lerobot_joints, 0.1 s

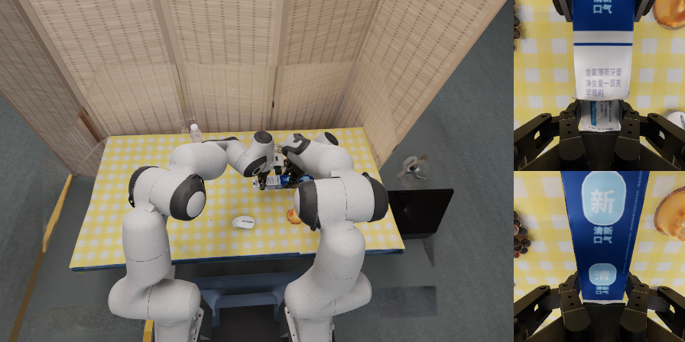R joints 9 15 -11 -129 41 134 10, 524 -196 115, -1 43 -90, -100 -3 0, 52. L joints -5 31 -29 -111 20 137 -2, 523 -86 99, 0 -2 -100, -100 -4 0, 44. Camera -147 -16 1242, 54 -4 -84, -3 -100 2
{"right_j1.pos": 9.2, "right_j2.pos": 14.8, "right_j3.pos": -11.0, "right_j4.pos": -128.9, "right_j5.pos": 41.2, "right_j6.pos": 133.7, "right_j7.pos": 9.8, "right_grip.pos": 62, "left_j1.pos": -4.8, "left_j2.pos": 30.5, "left_j3.pos": -28.9, "left_j4.pos": -111.1, "left_j5.pos": 19.9, "left_j6.pos": 137.0, "left_j7.pos": -2.3, "left_grip.pos": 51}

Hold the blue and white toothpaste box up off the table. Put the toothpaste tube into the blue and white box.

{"right_j1.pos": 9.2, "right_j2.pos": 14.8, "right_j3.pos": -11.0, "right_j4.pos": -128.9, "right_j5.pos": 41.2, "right_j6.pos": 133.7, "right_j7.pos": 9.8, "right_grip.pos": 61, "left_j1.pos": -3.3, "left_j2.pos": 30.0, "left_j3.pos": -29.6, "left_j4.pos": -112.6, "left_j5.pos": 18.9, "left_j6.pos": 138.9, "left_j7.pos": -0.9, "left_grip.pos": 81}
